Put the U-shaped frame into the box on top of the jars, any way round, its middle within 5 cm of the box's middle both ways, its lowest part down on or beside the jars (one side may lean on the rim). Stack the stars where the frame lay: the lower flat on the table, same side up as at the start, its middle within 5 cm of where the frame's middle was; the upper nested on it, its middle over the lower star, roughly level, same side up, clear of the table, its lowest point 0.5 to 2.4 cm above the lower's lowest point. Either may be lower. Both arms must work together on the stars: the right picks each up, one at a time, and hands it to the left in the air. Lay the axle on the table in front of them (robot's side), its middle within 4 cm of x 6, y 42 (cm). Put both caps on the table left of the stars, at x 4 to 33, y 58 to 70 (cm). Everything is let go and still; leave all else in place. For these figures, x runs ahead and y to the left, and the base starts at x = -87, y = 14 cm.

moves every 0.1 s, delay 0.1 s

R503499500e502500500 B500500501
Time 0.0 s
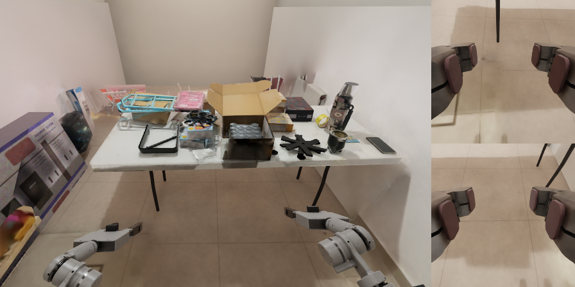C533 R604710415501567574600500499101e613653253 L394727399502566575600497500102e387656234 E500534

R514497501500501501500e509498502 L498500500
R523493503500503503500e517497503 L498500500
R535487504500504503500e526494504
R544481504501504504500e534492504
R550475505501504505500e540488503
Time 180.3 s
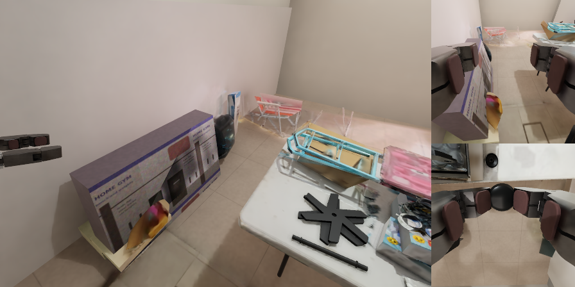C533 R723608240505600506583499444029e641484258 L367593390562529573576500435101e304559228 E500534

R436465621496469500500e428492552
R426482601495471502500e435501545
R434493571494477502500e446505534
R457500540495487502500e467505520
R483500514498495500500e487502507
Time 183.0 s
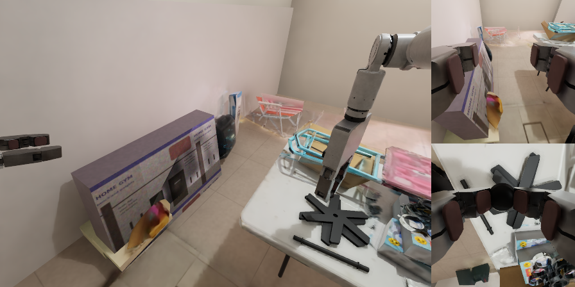C533 R587629375506600500576495565029e568496297 L367593390562529573576500435101e304559228 E500534

R434516499499493504500e488508502
R461510498500496503500e492504500
R485504499e497501500
R498501499
hold
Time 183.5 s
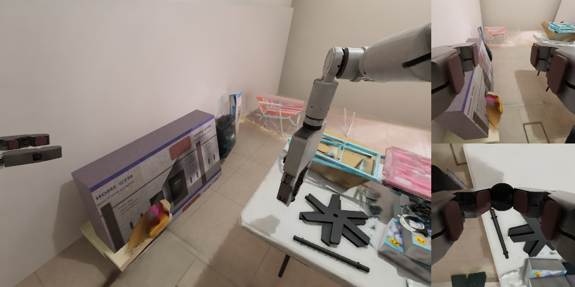C533 R562635376500600501570500572029e563500298 L367593390562529573576500435101e304559228 E500534

hold
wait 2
R496517506499500499500e503509512
R485556518e509529534
R473583524e514545546
R474568519e512540537
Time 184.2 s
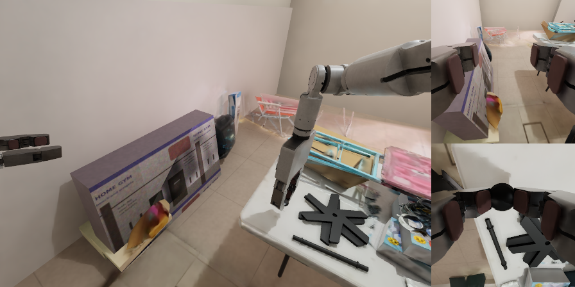C533 R558650381502600500570498572029e565506305 L367593390562529573576500435101e304559228 E500534

R486532505e505519516
R497507501
hold
hold
hold
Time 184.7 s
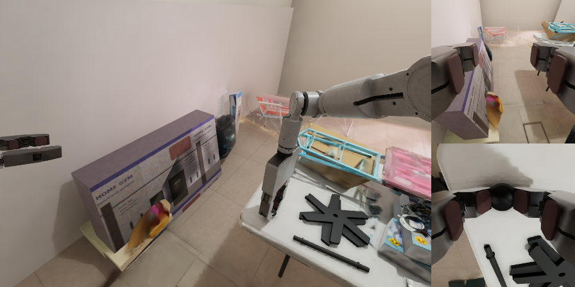C533 R553663384501600499569500572029e568516314 L367593390562529573576500435101e304559228 E500534

R500499500501500501540
R500498500501500501540
R500498500500500500540
R500498500500500500535
R500498500500500500516e509496502
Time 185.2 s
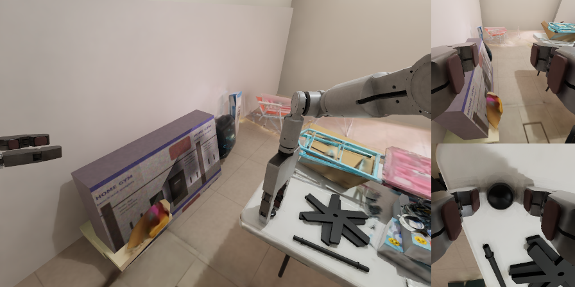C533 R553663384501600500569500572093e568515313 L367593390562529573576500435101e304559228 E500534

R500498500e511496502
hold
hold
hold
hold
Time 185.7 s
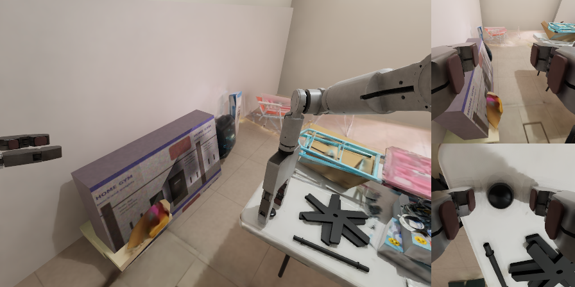C533 R553662384501600500569500572101e571513313 L367593390562529573576500435101e304559228 E500534

R504473498e503485491
R512422493e510460474
R513412491e511457470
R506455499e506478483
R501491500
hold
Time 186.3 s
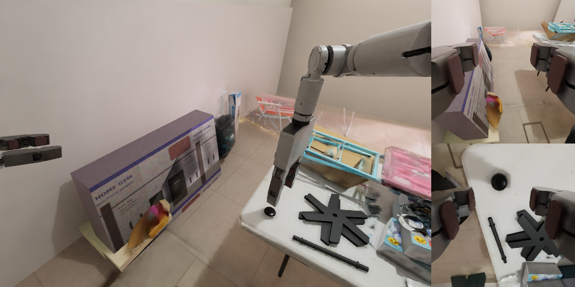C533 R557635383501600501570499572101e574501305 L367593390562529573576500435101e304559228 E500534

hold
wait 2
R516494501501504499500e504495497
R559478502502517496500e515485490
R609459496502534494500e528475482
R643445482503547494500e540467472
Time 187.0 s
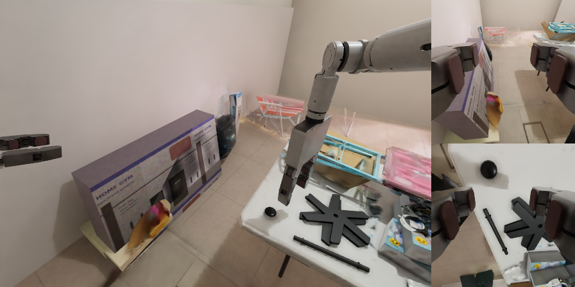C533 R574630381504600501582496558101e579496301 L367593390562529573576500435101e304559228 E500534

R654439459504556496500e549463462
R644442436504559501500e553464453
R621455421503558505500e552470449
R589471419502552508500e547478451
R556485433502540509500e538486459
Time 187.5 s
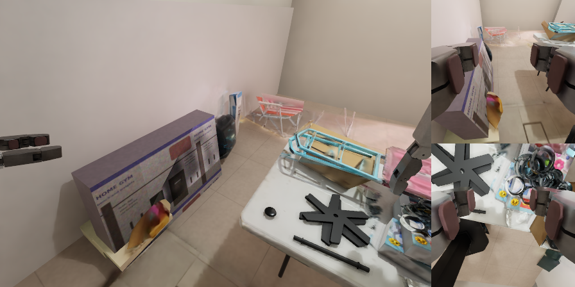C533 R647603351505600498590495458101e603480282 L367593390562529573576500435101e304559228 E500534

R529494459501523506500e522493474
R510498485500508502500e509498490
R502499498
hold
hold
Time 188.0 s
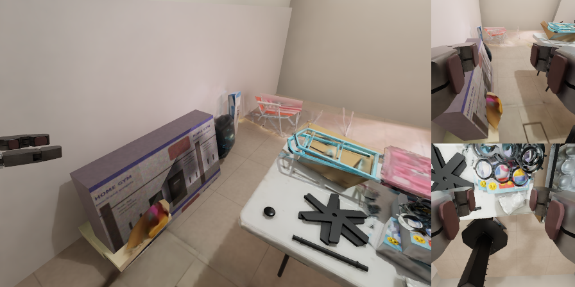C533 R658600336497600499574501433101e612477271 L367593390562529573576500435101e304559228 E500534

hold
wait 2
R509499497501504500500e504500496
R534494489502514500500e515500490
R564489476504526499500e528501483
R587490459505537499500e538503474
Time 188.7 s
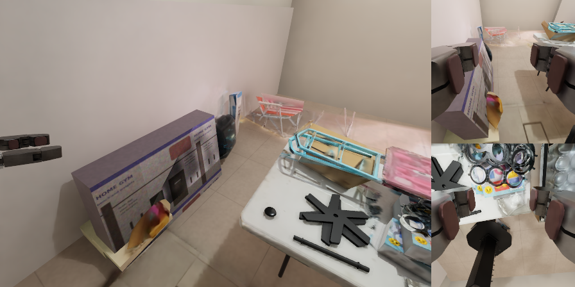C533 R667599332497600501563503422101e617477269 L366593390562529573576500435101e304559228 E500534

R599496438504544501500e548507470
R602506419502548502500e553513467
R593518406501550503500e553518464
R578529398499548504500e550522464
R560536400497543505500e545525468
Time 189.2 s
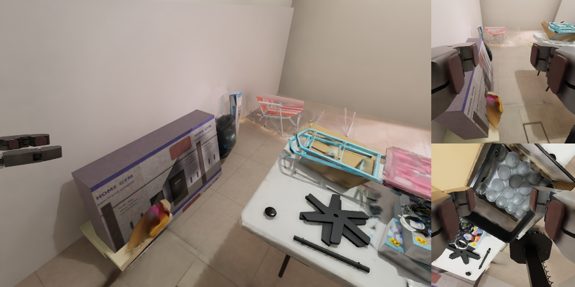C533 R717601292499600507480507402101e641483252 L367593390562529573576500435101e304559228 E500534

R541538412496535505500e538524473
R524533431496526504500e527520480
R511520459498515502500e515512488
R504508485499506501500e506505495
R501501498
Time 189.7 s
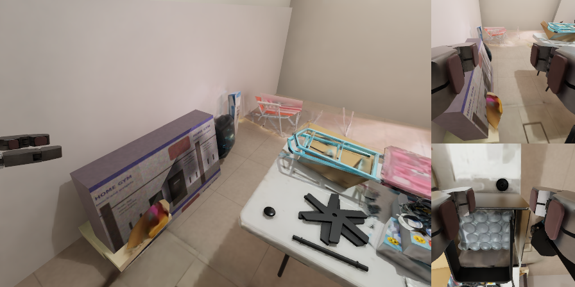C533 R733616256495600502435498424101e657492241 L367593390562529573576500435101e304559228 E500534

hold
hold
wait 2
R501511498e503503497
R504537495e511510492
R505566494500501500500e519519488
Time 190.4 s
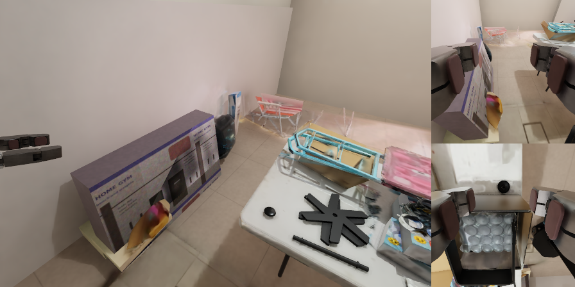C533 R735620256496600502435499424101e659494240 L367593390562529573576500435101e304559228 E500534

R500583498e524525486
R491585504e525528487
R489572509e521526490
R491545509501499501500e513517494
R493518505e506508498
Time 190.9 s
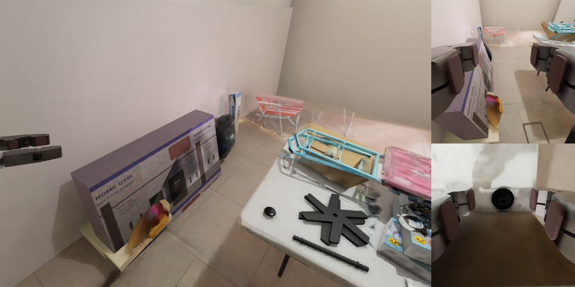C533 R733659256495600502434498425101e669505234 L367593390562529573576500435101e304559228 E500534

R498503501
hold
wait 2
R501501500500499500460
R501502500500499500460
R501502500500500500478
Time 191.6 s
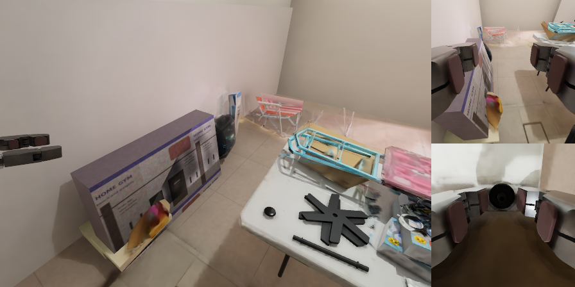C533 R732661256495600502435498424058e670507233 L367593390562529573576500435101e304559228 E500534

R501502501500500500482
R501503500500500500508
hold
R500501500
R500502500
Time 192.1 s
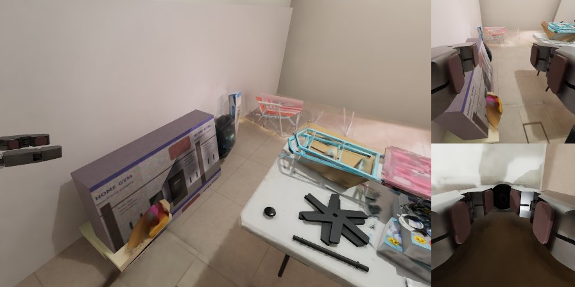C533 R732662257495600503435499424038e670507233 L367593390562529573576500435101e304559228 E500534

R500503500
R500502500
R500502499
hold
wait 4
R500501500500500500493
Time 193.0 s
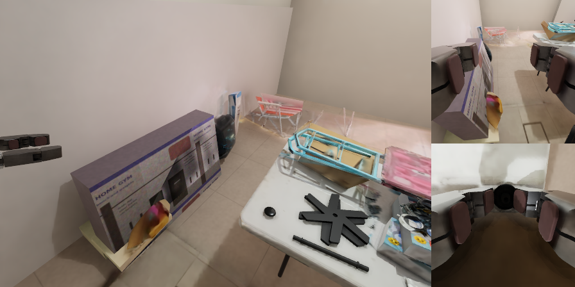C533 R733662258495600503435499424038e671508233 L367593390562529573576500435101e304559228 E500534

R500501500500500500493
R500502499
R500502499
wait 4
R498487497e494492498
R494451488499499500500e479474491
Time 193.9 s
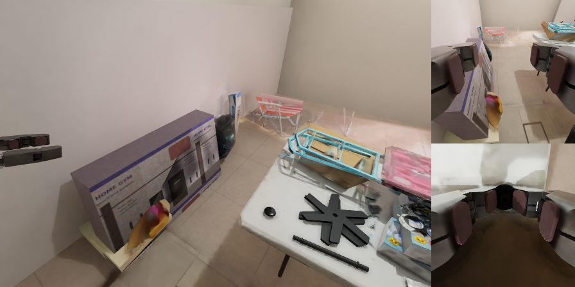C533 R733662257495600503435499424029e669506233 L367593390562529573576500435101e304559228 E500534

R487415476e460458481
R479400467e447453474
R474409465e446460473
R480441475501501499500e462475481
R494476490e484491492
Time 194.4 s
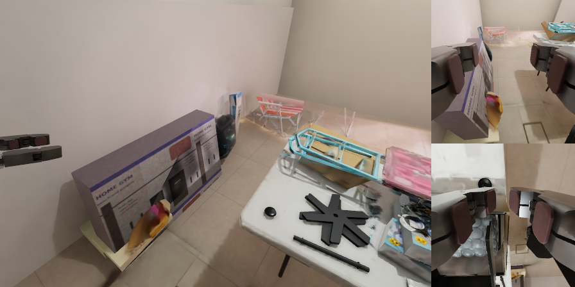C533 R722622243495600502436498424028e651489224 L367593390562529573576500435101e304559228 E500534

R500496498
R501500500500500500505
hold
hold
hold
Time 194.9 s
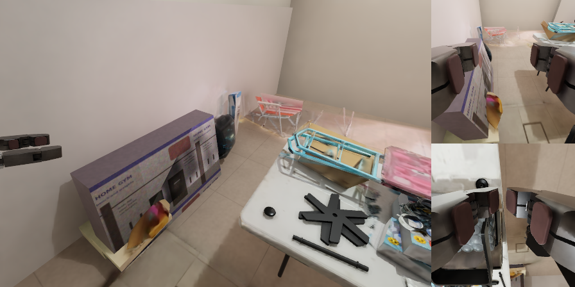C533 R721618242496600503435499424024e647487222 L367593390562529573576500435101e304559228 E500534

R500500500500500500505
hold
hold
hold
R500500500500500500505
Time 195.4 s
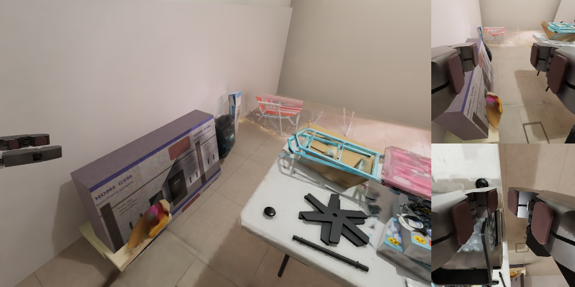C533 R721618242495600503435499424030e647487222 L367593390562529573576500435101e304559228 E500534

hold
hold
R500500500500500500505
R500500500500500500505
hold
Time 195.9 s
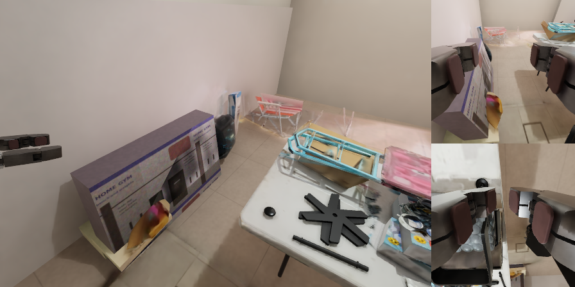C533 R721618242495600503435499424030e647487222 L367593390562529573576500435101e304559228 E500534

hold
R500500500500500500505
hold
hold
hold
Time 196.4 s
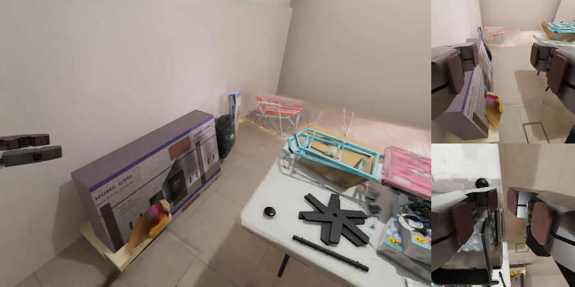C533 R721618242495600503435499424024e647487222 L367593390562529573576500435101e304559228 E500534

R500500500500500500506
hold
hold
hold
R500500500500500500506
